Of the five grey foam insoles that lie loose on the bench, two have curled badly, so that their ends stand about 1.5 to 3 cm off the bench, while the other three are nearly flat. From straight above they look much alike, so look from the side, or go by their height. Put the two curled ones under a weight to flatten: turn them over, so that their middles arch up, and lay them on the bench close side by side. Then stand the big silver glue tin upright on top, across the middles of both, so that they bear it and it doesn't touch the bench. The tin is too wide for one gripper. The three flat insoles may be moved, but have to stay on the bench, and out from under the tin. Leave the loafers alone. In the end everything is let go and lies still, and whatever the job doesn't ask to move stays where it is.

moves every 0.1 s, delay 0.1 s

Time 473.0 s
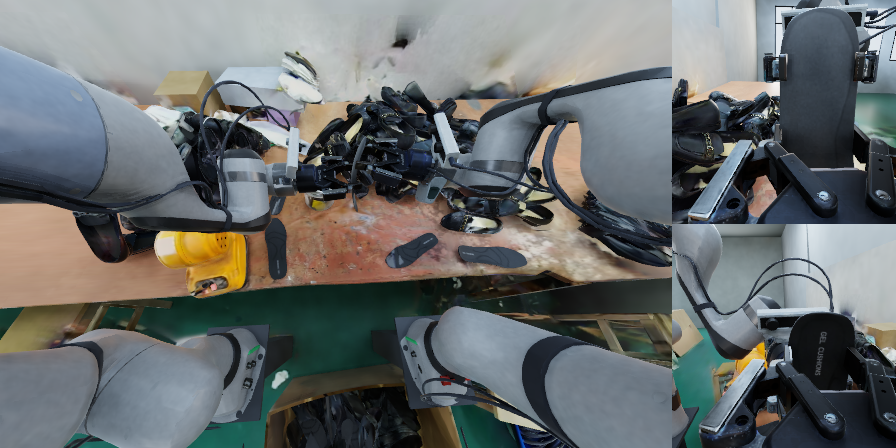C562 R514581341401492509509504600056e574513241 L521597340600498508507496400067e433516251

L499499499500500500475
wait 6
R499501499500500500533
R499501499500500500533
R499501499500500500533
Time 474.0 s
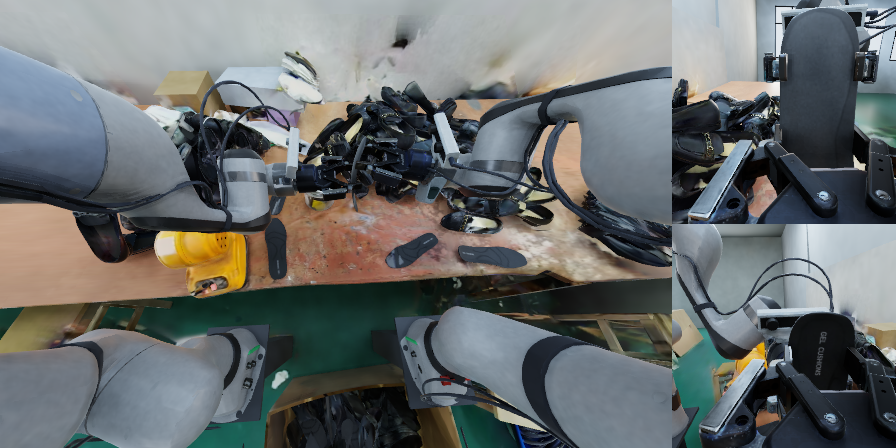C562 R513581340401492509508504600067e574513241 L521597340600498508508496400067e433515251

R500501499500500500522
R501501500500501500508
R502501500
R502501501 L500501498
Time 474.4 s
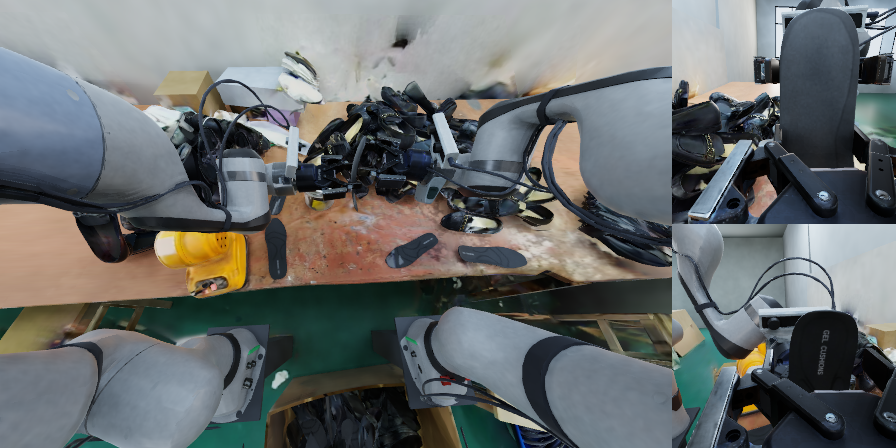C562 R513581340401492508508504600089e574513241 L521597339600498508508496400067e433515250

R502501501
R502501501
R502501501
R502501501
R502501501
R506502500
R511503499
R524505496499501499500 L498501500
R535507493 L496502500
R545511488499499495500 L493505499500500502490
